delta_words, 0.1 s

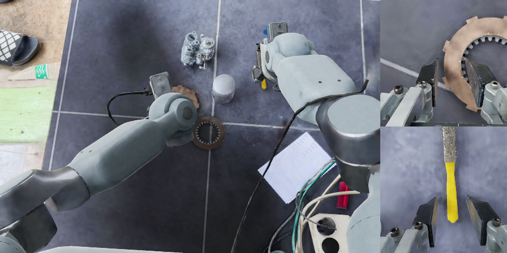R 200 1172 497, -2 97 22, 100 0 10, 33. L -71 1171 416, -13 91 39, 95 0 31, 29. Camera 1187, 0 96 30, 100 0 0

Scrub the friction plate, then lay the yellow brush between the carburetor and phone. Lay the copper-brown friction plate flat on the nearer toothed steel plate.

R right 0 tipaway 0 open 1 L right 0 open 1
